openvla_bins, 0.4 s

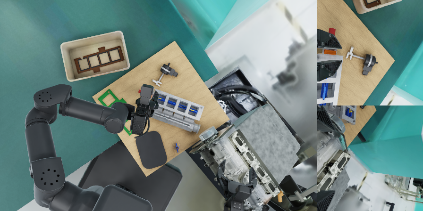R 331 228 1251, 24 -76 60, 96 27 -4, 108. L -30 -54 1370, 18 -49 85, 97 23 -8, 25. Camera 1532, 0 -5 -100

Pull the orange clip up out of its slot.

128 128 128 128 128 128 255 123 135 128 144 122 149 57
